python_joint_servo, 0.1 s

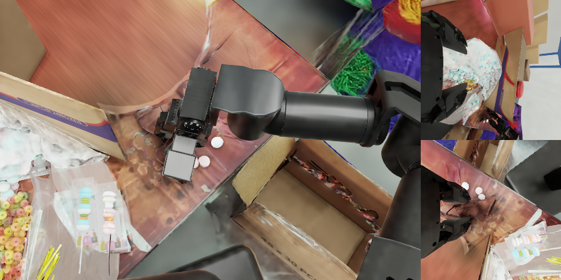R joints -63 -54 78 -119 24 7 78, 395 -140 58, 8 10 -99, 54 84 12, 36. L joints 25 28 73 -151 8 76 -86, 273 439 269, 75 -33 -58, -40 -92 0, 82. Camera 147 -47 863, 26 -19 -95, -35 -93 9
right.servo_j([-1.104, -0.945, 1.365, -2.069, 0.411, 0.116, 1.366])
right.gripper.move(0.036)
left.servo_j([0.439, 0.492, 1.271, -2.630, 0.144, 1.319, -1.508])
left.gripper.move(0.082)

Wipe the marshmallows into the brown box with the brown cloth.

right.servo_j([-1.144, -0.984, 1.386, -2.026, 0.410, -0.187, 1.329])
right.gripper.move(0.033)
